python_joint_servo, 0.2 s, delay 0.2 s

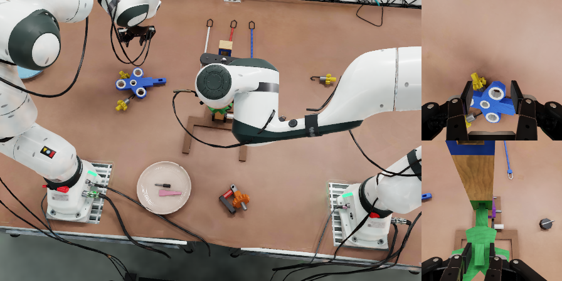R joints 41 3 39 -114 -32 115 99, 215 21 322, 45 -4 -89, -10 -100 0, 28. L joints -21 13 -1 -123 26 129 -65, 528 378 163, 8 35 -93, 42 -86 -28, 53. Camera -283 21 1153, 39 2 -92, 8 -100 1
right.servo_j([0.716, 0.046, 0.679, -1.984, -0.551, 2.002, 1.720])
right.gripper.move(0.028)
left.servo_j([-0.365, 0.219, -0.024, -2.151, 0.462, 2.255, -1.141])
left.gripper.move(0.053)

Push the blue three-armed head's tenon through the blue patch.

right.servo_j([0.706, -0.057, 0.680, -1.957, -0.422, 1.915, 1.663])
right.gripper.move(0.027)
left.servo_j([-0.260, 0.573, -0.098, -1.600, 0.193, 1.729, -0.623])
left.gripper.move(0.067)
